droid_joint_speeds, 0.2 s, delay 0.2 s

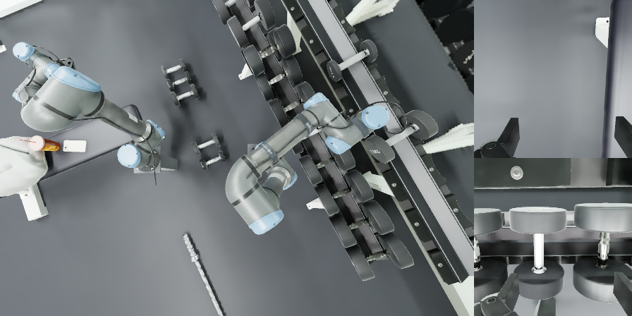R joints -143 -60 -119 -77 88 11, 87 -705 802, 11 -21 -97, -90 -43 0, 88. L joints -37 -105 -106 -59 90 120, 436 703 604, 0 0 -100, -93 -37 0, 87. Camera -127 -185 1708, 10 -1 -99, -3 -100 1

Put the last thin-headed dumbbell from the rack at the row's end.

[0.49, -0.41, 0.52, -0.14, -0.13, 0.44, 0.00, 0.00, 0.00, 0.00, 0.00, 0.00, 0.00, 0.00]
